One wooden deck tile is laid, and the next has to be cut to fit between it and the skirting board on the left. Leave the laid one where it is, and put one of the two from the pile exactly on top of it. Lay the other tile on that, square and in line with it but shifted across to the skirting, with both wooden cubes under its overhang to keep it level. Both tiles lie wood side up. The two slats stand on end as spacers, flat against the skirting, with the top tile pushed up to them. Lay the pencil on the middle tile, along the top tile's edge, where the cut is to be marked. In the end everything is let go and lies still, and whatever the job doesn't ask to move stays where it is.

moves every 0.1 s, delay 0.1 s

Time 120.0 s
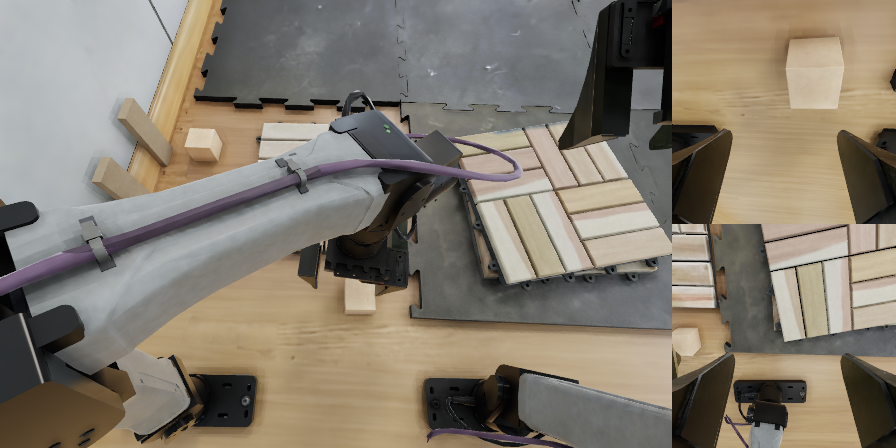C566 R571570303500588547600500499087 L504620277492600502599508489086

L514506497500494493500
L511507495499495494500
L510507495499496494500
L510507496499496494500
L510507496498497495500
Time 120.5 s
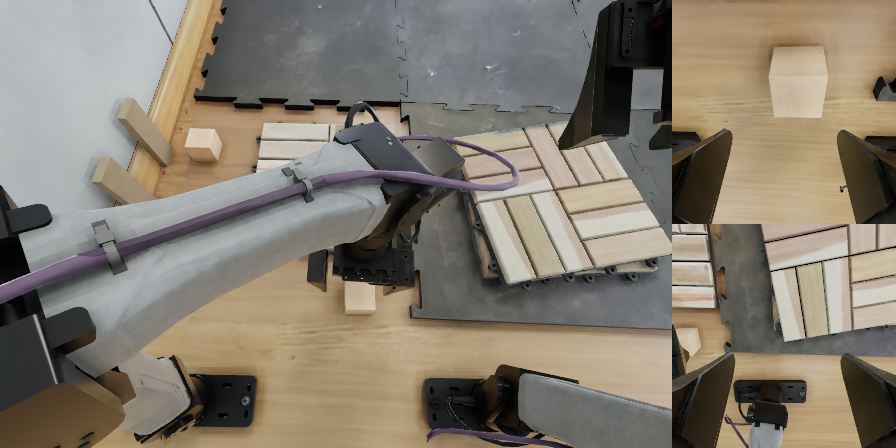C566 R571570303500588547600500499087 L507623277495600503600505494086

L510505496498497495500
L509503496498498495500
L507503496498498496500
L505502496498498497500
L505501496498499497500
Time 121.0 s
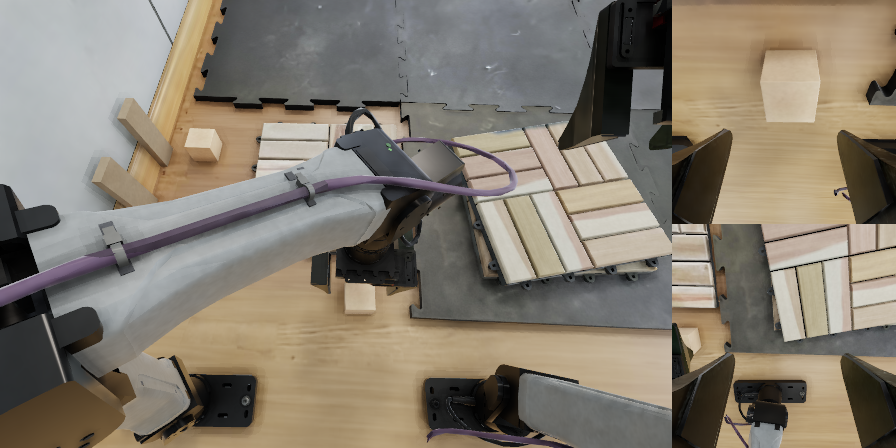C566 R571570303500588547600500499087 L509624277497600503600503496086

L504501495498499497500
L504501496498499498500
L503500497
L502499499
hold
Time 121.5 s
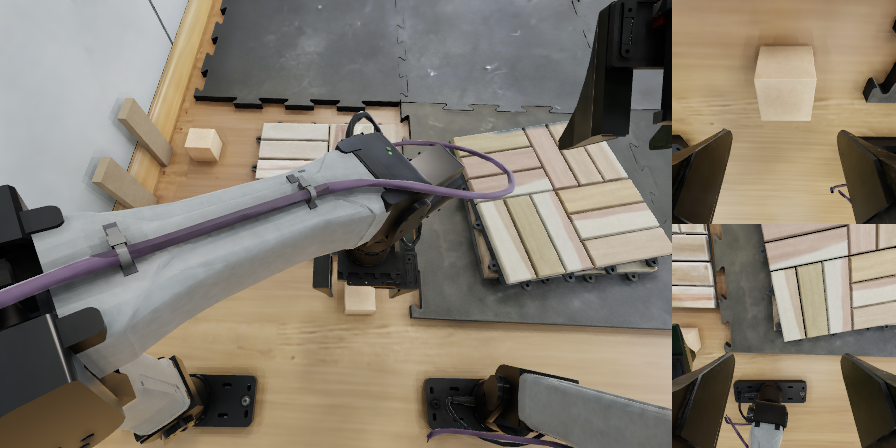C566 R571570303500588547600500499087 L509625276499600501600501497086

hold
hold
hold
L499510502500500500486
L498518502500499500486
L497523503500499500491
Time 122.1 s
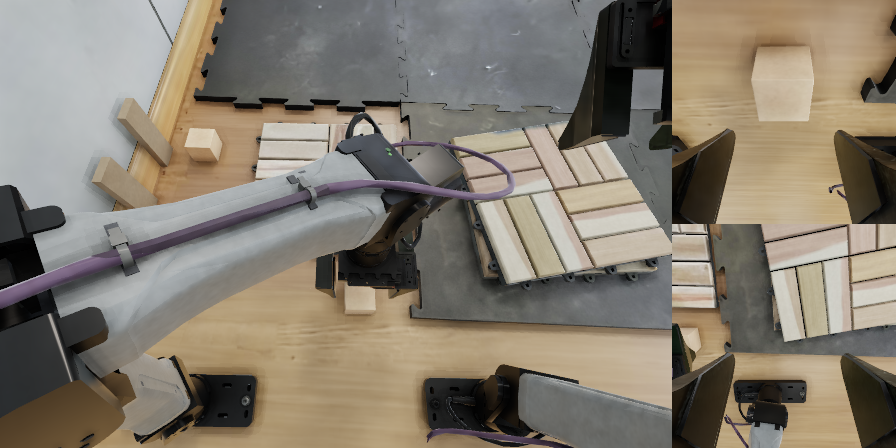C566 R571570303500588547600500499087 L510626275499600501600501498077

L499518504
L502516505
L502515505
L500516504500499500500
L499515503
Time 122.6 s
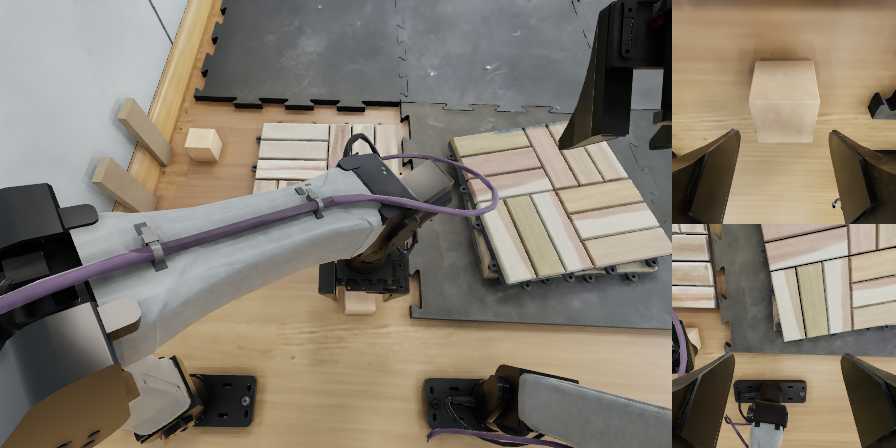C566 R571570303500588547600500499087 L509632275500600501600500498072

L499511503
L499511503
L499511503
L498513503
L498512503
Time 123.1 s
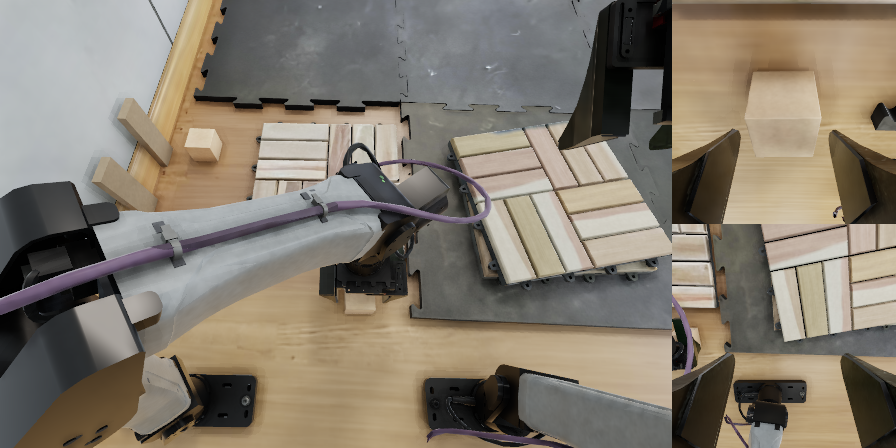C566 R571570303500588547600500499087 L510635275500600502600500498072

L498509503
L498506503
L498505502
L497504502
L497504502
